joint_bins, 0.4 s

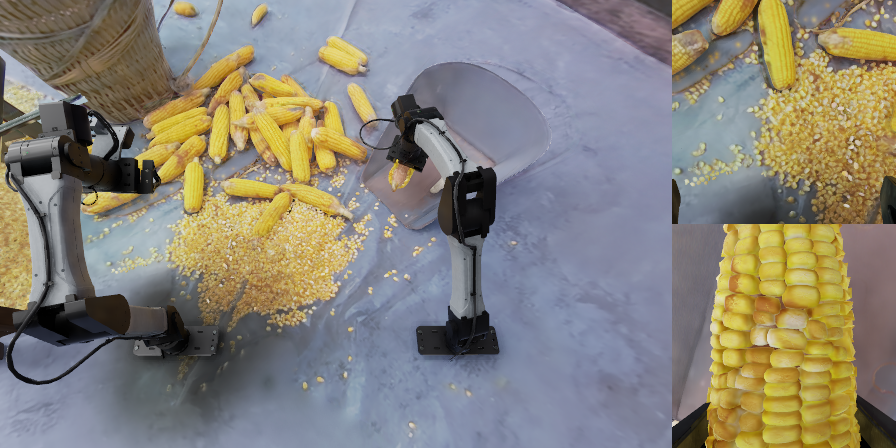R joints 14 132 119 -65 9 39, 491 -253 106, 25 -10 -96, -43 -90 -1, 59. L joints 12 78 99 -85 6 11, 278 390 321, 46 -1 -89, 0 -100 1, 97. Camera -166 -32 972, 46 -1 -89, 0 -100 1

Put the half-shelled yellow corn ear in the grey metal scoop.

114 157 157 129 127 122 137 128 128 128 128 128 128 253
